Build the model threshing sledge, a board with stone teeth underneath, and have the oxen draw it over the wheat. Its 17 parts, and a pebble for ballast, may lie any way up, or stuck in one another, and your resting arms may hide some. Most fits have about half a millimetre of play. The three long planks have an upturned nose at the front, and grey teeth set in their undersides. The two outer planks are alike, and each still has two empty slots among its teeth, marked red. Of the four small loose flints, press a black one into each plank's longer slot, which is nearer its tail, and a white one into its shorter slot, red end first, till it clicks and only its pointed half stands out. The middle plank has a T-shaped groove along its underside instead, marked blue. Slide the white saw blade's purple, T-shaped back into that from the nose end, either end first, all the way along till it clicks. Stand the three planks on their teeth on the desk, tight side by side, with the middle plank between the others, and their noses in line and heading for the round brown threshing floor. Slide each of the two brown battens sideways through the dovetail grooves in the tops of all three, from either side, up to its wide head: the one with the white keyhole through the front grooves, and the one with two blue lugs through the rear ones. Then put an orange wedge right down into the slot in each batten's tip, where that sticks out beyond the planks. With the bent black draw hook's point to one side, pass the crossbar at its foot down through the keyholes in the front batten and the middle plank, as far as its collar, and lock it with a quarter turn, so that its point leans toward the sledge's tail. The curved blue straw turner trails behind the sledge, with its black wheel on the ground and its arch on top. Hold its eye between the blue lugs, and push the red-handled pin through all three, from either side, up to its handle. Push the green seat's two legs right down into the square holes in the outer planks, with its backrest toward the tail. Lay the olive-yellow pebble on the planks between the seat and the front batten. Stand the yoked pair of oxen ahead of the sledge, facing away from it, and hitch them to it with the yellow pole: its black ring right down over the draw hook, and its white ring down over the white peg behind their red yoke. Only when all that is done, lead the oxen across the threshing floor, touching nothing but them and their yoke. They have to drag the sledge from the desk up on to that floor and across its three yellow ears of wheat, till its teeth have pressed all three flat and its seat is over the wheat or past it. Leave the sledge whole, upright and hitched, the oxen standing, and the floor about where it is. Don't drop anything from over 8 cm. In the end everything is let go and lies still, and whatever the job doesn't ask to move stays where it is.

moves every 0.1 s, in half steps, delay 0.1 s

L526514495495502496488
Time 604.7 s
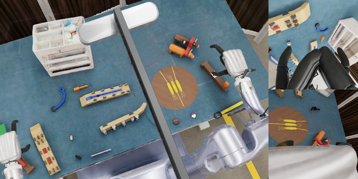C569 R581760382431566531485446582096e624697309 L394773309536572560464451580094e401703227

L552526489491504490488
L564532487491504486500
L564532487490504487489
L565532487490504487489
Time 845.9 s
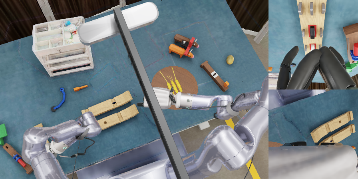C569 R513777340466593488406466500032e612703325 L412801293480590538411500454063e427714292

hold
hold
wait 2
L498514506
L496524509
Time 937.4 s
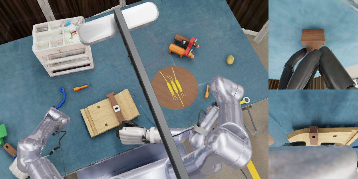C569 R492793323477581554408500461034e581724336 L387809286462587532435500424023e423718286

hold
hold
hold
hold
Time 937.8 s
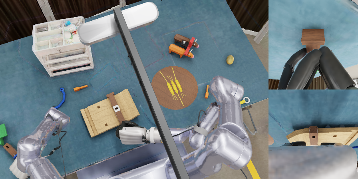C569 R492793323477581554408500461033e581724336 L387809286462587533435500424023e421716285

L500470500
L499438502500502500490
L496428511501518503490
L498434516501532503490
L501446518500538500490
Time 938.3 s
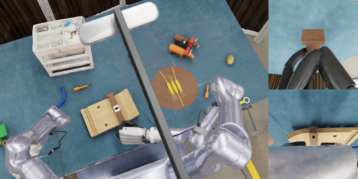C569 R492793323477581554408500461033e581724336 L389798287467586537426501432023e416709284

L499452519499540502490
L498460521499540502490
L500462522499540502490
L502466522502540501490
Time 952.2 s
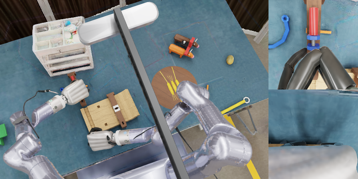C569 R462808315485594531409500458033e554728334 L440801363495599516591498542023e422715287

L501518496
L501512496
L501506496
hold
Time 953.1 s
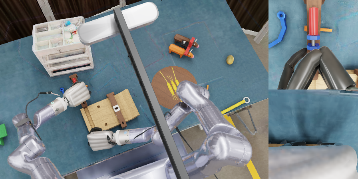C569 R462808315485594531409500458033e554728334 L441803361495599516591498542023e423718286

L500498494
L502498494
L502498494
L503500493
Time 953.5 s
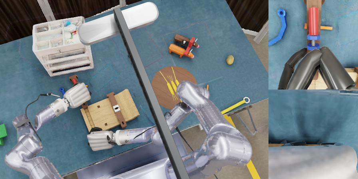C569 R462808315485594531409500458033e554728334 L441803360495599516591498542023e422715286

L503500493
L504500491
L504500491
L503500493
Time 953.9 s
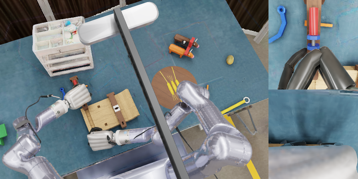C569 R462808315485594531409500458033e554728334 L442803359495599516591498542023e421714286

L501500496
hold
hold
hold
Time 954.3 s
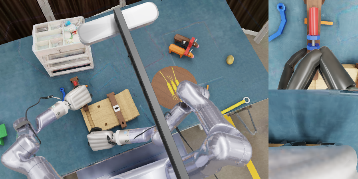C569 R462808315485594531409500458033e554728334 L442803358495599516591498542023e420713286

L503500493
L507500488
L509500484
L509500484
L509500482
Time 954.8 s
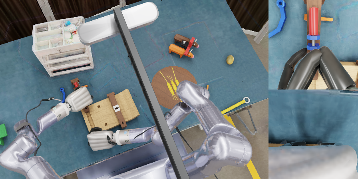C569 R462808315485594531409500458033e554728334 L444803355494598516591498542023e419711286

L507500481
L507500481
L507500483
L507500483
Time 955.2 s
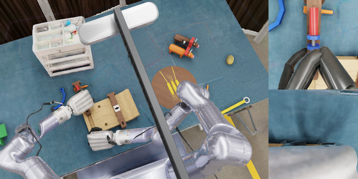C569 R462808315485594531409500458033e554728334 L446803352494598516591498542023e417709286

L506500485
L504500489
L504500489
L506500485
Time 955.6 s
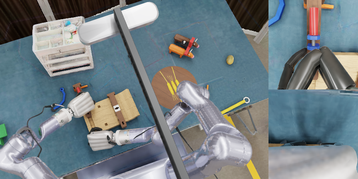C569 R462808315485594531409500458033e554728334 L446803350494598516591498542023e416708285

L505500487
L503500493
hold
hold
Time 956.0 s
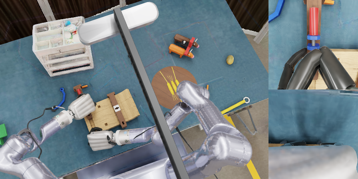C569 R462808315485594531409500458033e554728334 L447803348494599516591498542023e416707285

hold
L503500493
L508500486
L509500484
L509500484
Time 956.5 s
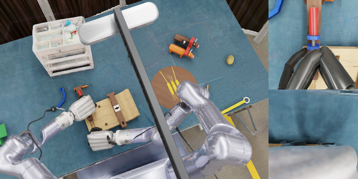C569 R462808315485594531409500458033e554728334 L448803346495599516591498542023e415707284

L509500484
L509500484
L507500483
L507500483
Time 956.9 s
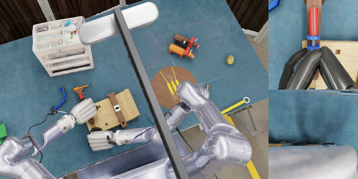C569 R462808315486594531409500458033e554728334 L450803343495599516591498542023e414706283

L507500483
L506500485
L504500489
L504500489
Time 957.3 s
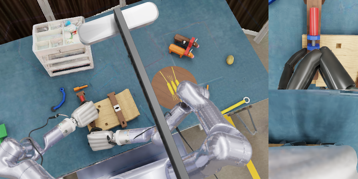C569 R462808315486594531409500458033e554728334 L451803340495599516591498542023e413706282

L507500488
L504500489
L502500494
hold
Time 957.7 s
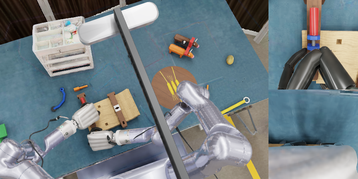C569 R462808315485594531409500458033e554728334 L452803338495599516591498542023e412705281

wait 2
L500502500500500500514
hold
L500502500500500500511
L500500500500500500505
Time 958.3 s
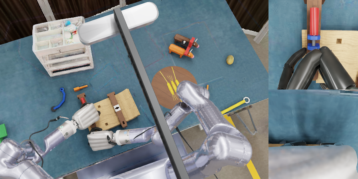C569 R462808315485594531409500458033e554728334 L452803338495599516591498542028e412705281

L500500500499500502512
L500498500499500502512
L497498501500500500507
L497500503
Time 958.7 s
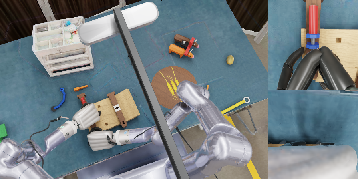C569 R462808315485594531409500458033e554728334 L452803338495599516591498542036e412705281

L498488499
L500474496
L497466497
L496466499
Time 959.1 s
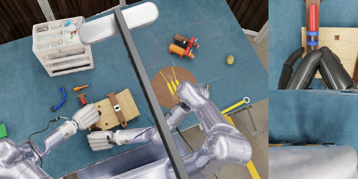C569 R462808315485594531409500458033e554728334 L453798337496599516591497542036e411702281

L496480499
L495494502
L497500503
hold
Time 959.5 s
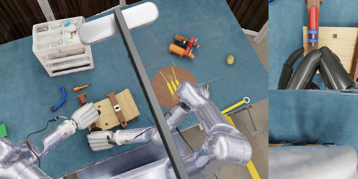C569 R462808315485594531409500458033e554728334 L453796337495599516591497542036e410697281

hold
L500466506497484503491
L504432512495468507491
L499424519492462503500
L491440518487462499500
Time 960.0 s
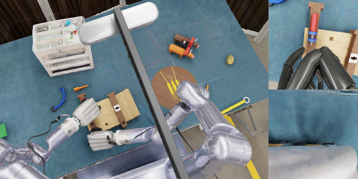C569 R462808315485594531409500458033e554728334 L453786339490599512582502557033e409690280

L482460523486462497500
L480472529487464495500
L475482531485464494500
L474488533485466494500
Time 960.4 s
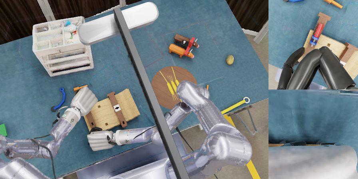C569 R462808315485594531409500458033e554728334 L449780344491600499563506577033e411681283

L476498533485468494500
L476506533485468494500
L480524535483468493500
L484538535482468491500
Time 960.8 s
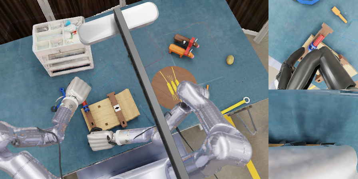C569 R462808315485594531409500458033e554728334 L443781351498599486543513589033e418677289

L490554530480470490500
L491564527480472490500
L500546515488484493500
L500546511490488494500
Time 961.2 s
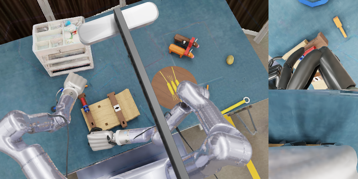C569 R462808315485594531409500458033e554728334 L441791357508597476527521594033e425682296

L494560515488484493500
L498558506491490496500
L507546492
L510526480
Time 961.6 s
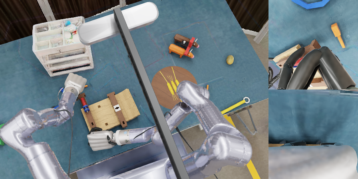C569 R462808315485594531409500458033e554728334 L440801359513595471521526594033e428688298

L509510478
L510502476
L509500471
L507500471
